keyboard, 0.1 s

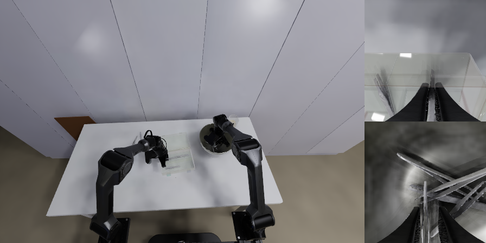R 219 893 530, 12 99 -7, -53 13 84, 18. L -108 890 429, 24 97 2, -18 2 98, 5. Camera 913, -1 78 62, 100 1 0

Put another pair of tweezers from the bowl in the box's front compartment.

L> x5
